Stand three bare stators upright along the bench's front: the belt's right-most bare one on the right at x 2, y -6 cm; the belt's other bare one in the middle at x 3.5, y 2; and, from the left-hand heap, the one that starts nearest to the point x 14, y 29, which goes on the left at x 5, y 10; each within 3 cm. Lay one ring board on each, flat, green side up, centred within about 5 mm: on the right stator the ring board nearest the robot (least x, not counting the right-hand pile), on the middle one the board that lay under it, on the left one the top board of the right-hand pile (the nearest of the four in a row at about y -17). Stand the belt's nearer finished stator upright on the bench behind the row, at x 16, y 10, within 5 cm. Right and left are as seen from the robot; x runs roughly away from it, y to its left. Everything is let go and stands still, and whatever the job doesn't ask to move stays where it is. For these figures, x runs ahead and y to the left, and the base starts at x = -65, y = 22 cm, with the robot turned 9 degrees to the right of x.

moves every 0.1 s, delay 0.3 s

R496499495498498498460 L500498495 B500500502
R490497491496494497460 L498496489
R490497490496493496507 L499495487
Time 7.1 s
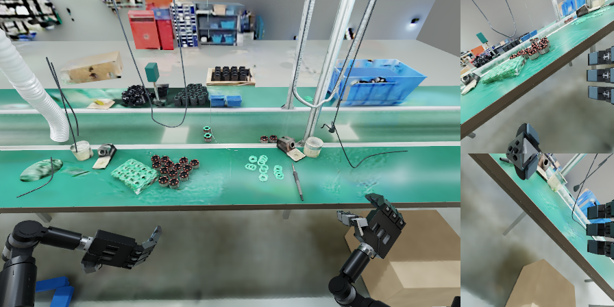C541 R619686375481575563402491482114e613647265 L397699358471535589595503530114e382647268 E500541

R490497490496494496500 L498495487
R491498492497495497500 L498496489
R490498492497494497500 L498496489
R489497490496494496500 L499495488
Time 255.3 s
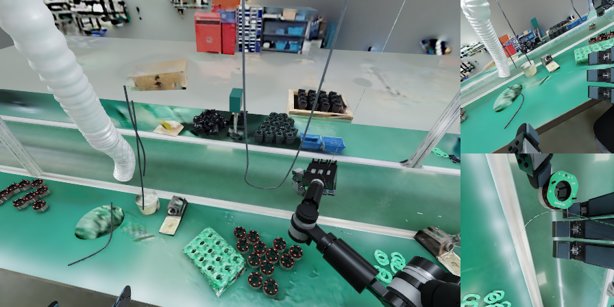C541 R583679395509597479408500461033e593641286 L397669293471535589595503530114e348608200 E500541

hold
hold
hold
R503501496e503501497
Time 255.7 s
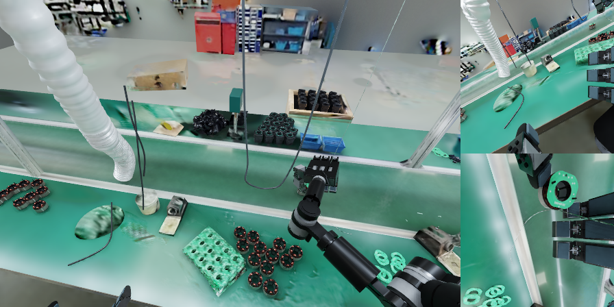C541 R583676395509597479408500461033e594641286 L397669293471535589595503530114e348608200 E500541

R509505484502501498500e512506488
R516510468503501496500e525511476
R521514451503500495500e537514464
R523516437503498496500e547512454
R522515425502496496500e554507447
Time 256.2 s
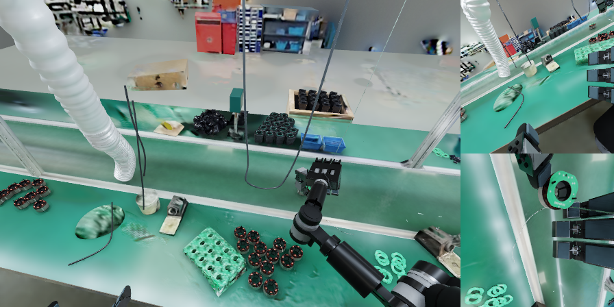C541 R585677391510598481408502462033e598642282 L397669293470535589595503530114e348608200 E500541

R520513415501495497500e558499445
R517510409500494500500e559491446
R515506411498493502500e556483451
R513503415495493502500e550479457
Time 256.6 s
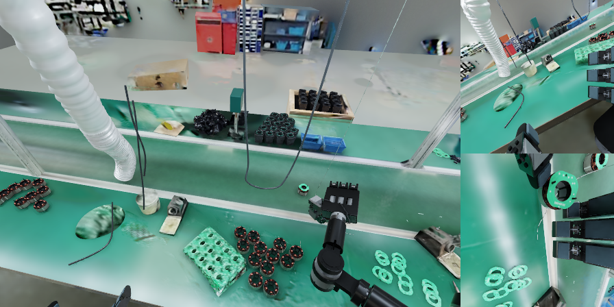C541 R594682363516598485409509458033e617646263 L397669293471535589595503530114e348608200 E500541

R512498426495495503500e541477466
R510496443496497503500e531480476
R506497467497498501500e518488487
R503498488e507495495
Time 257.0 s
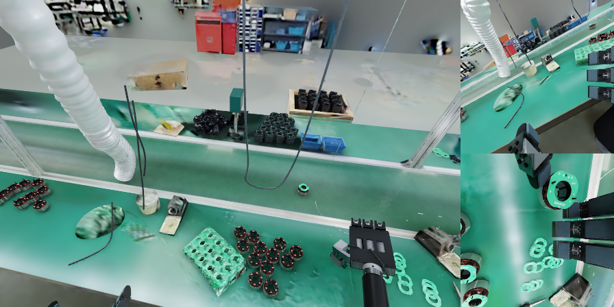C541 R599684326514598483414504450033e639640244 L397669293471535589595503530114e348608200 E500541

hold
hold
hold
hold
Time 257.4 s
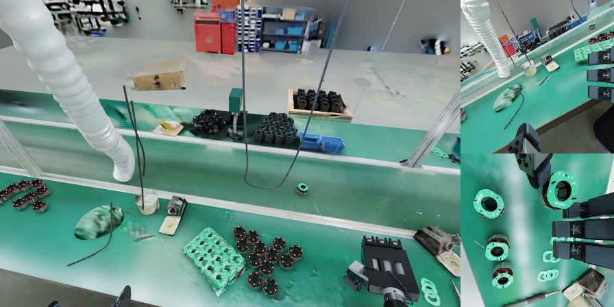C541 R601683314513597480415501448033e646635238 L397669293471535589595503530114e348608200 E500541

R499506500
R499512501
R500513501
R500512500
R500510500
R499509500
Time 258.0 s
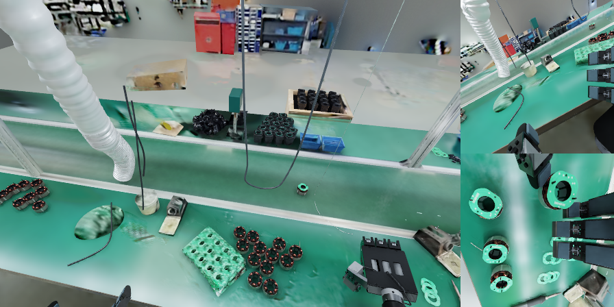C541 R602686314513597480415501448033e646635238 L397669293471535589595503530114e348608200 E500541

R499508500
R499507500
R500507500
R500507500
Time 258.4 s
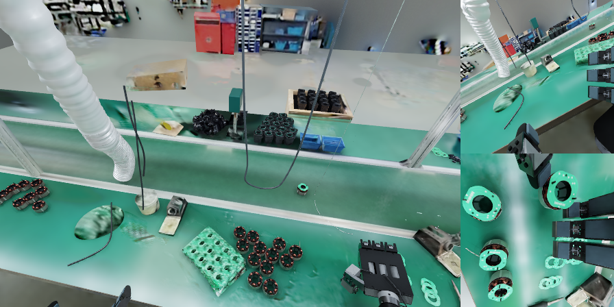C541 R601690314513597480415501448033e645636239 L397669293471535589595503530114e348608200 E500541

R500506500
R499505500
R499504501
R499504501
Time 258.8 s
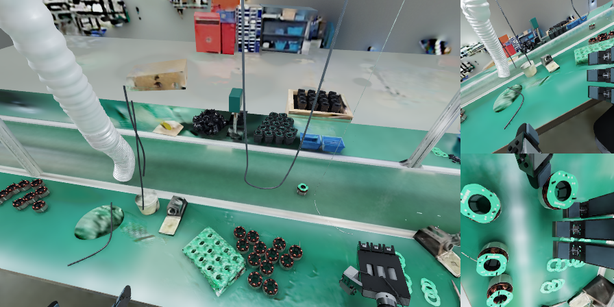C541 R601693314513597480415501448033e645636239 L397669293471535589595503530114e348608200 E500541

R500504500
R500503500
R500503500
R500503500
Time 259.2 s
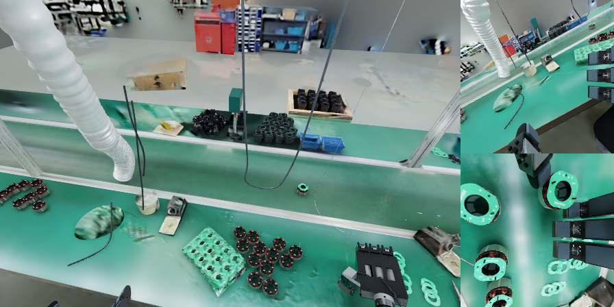C541 R601695314513597480415501448033e644636239 L397669293471535589595503530114e348608200 E500541

R500502500
R500502500
R500502500
R500503500
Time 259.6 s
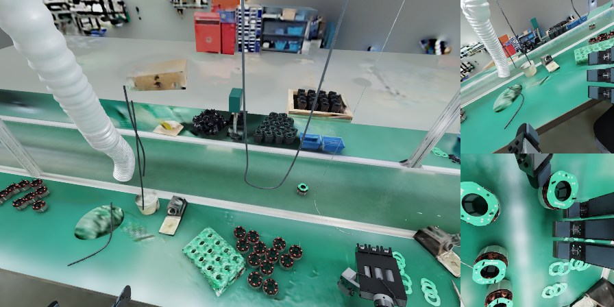C541 R601696314513597480415501448033e644637239 L397669293471535589595503530114e348608200 E500541

R499503500
R500502500
R500502500
R500503500
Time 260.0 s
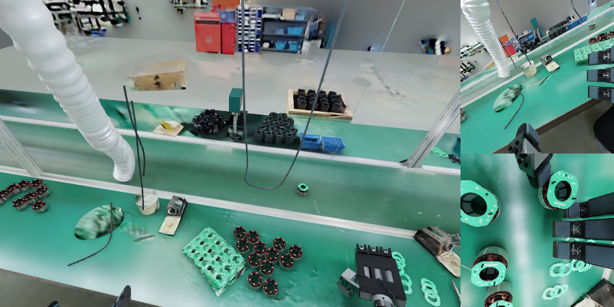C541 R601698314513597480415501448033e644637239 L397669293471535589595503530114e348608200 E500541

R500503500
hold
hold
hold
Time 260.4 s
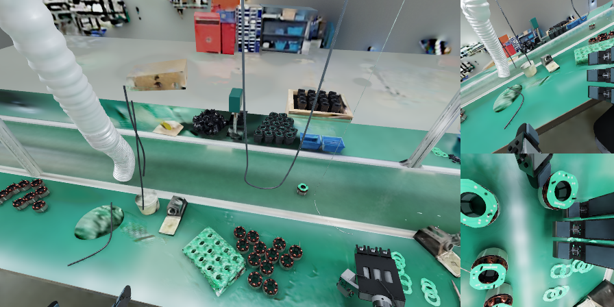C541 R601699314513597480415501448033e643637239 L397669293471535589595503530114e348608200 E500541

hold
R500500500500500500539
R500500500500500500539
R500500500500500500512
hold
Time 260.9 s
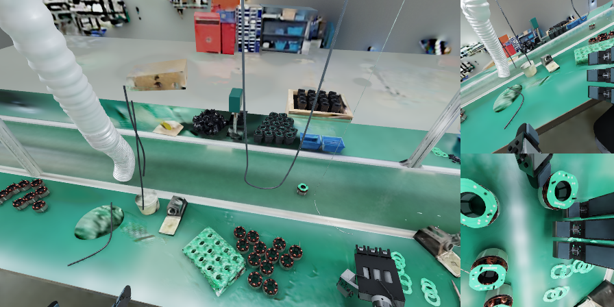C541 R601699314513597480415501448047e643637239 L397669293471535589595503530114e348608200 E500541

hold
hold
hold
hold
